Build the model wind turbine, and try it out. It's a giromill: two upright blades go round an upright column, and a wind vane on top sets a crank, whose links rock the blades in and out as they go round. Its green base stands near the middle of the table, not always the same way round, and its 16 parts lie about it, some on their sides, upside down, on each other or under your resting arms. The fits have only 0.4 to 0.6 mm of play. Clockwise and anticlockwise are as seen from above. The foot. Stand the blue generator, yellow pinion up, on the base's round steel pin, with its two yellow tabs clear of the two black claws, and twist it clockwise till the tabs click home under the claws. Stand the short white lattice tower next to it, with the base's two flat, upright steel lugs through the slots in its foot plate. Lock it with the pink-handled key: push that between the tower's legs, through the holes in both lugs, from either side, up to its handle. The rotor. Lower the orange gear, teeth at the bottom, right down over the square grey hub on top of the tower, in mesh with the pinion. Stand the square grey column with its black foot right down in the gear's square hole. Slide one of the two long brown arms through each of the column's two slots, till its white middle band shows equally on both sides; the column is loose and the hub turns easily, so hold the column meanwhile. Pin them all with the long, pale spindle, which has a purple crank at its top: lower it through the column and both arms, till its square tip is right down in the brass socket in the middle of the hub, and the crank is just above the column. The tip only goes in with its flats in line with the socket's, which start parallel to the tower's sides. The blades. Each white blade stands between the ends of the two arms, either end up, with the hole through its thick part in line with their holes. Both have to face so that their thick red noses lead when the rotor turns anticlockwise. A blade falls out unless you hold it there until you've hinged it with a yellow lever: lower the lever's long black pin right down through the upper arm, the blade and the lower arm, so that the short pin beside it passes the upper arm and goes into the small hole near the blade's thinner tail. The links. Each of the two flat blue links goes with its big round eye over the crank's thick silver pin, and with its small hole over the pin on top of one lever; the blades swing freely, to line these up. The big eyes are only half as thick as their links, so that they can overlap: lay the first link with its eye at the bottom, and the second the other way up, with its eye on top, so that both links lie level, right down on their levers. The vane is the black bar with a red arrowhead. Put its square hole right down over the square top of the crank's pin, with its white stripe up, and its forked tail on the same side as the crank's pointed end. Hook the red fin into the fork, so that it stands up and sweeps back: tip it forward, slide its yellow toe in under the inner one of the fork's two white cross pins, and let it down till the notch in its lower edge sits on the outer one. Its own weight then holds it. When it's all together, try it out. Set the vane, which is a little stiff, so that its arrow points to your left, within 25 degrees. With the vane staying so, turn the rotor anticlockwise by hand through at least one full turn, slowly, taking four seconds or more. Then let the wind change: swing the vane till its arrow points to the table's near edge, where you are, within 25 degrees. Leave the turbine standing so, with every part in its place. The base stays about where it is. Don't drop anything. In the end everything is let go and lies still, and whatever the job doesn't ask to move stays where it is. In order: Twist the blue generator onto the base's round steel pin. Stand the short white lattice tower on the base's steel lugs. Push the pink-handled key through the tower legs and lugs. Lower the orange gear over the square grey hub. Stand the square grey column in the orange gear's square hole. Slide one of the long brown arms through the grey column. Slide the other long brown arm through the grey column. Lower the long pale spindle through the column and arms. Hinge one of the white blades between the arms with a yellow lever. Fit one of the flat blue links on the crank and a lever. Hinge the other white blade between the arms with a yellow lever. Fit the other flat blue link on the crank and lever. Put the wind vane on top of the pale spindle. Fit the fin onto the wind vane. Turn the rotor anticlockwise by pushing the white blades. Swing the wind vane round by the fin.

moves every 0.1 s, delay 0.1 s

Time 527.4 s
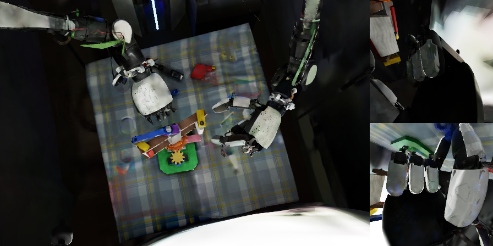C578 R486774327547586519460501592009 L524744301401484506494498400057

R500502500
R499501500
R500500500
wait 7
R500489500
R500477500
R501471501
R500468499
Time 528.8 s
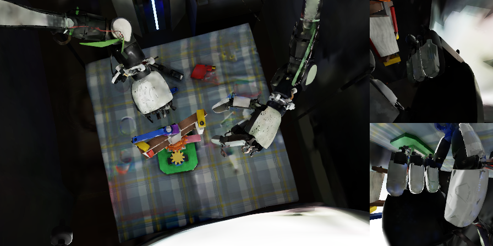C578 R486769327545587521459500591009 L524744301401484506494498400057

R499480500
R500491500
R499497500
hold
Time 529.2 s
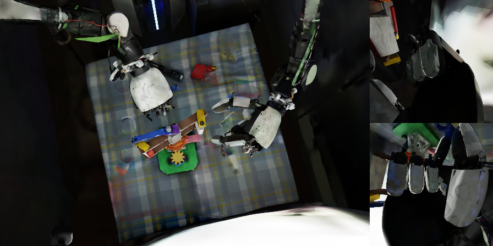C578 R486763327547586520460500592009 L524744301401484506494498400057

hold
hold
hold
hold
